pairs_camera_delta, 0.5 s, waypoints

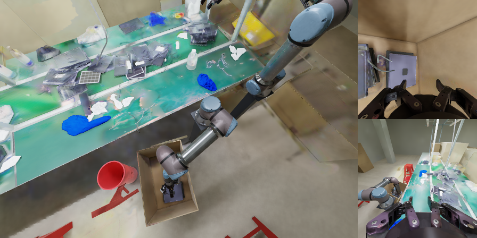R 147 -633 736, -62 68 39, -61 -74 30, 48. L -67 718 1300, 10 85 52, 14 50 -85, 88. Camera 1728, 0 -38 -93

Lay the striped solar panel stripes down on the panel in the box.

R: position x=+0 y=+0 z=+0 | L: position x=-46 y=-64 z=-116 rotation rx=+14.3 ry=-5.8 rz=+0.5
